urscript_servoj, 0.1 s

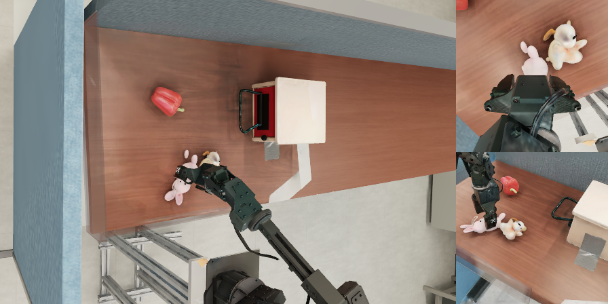R joints 22 11 33 0 41 48, 262 106 37, 3 0 -100, -45 -89 -2, 53. Camera 356 493 762, -5 -55 -83, 1 -83 55
servoj([0.3799, 0.1986, 0.5841, 0.0084, 0.7190, 0.8388])
rq_move(0)

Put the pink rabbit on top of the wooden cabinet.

servoj([0.3800, 0.2766, 0.6031, 0.0153, 0.6299, 0.8377])
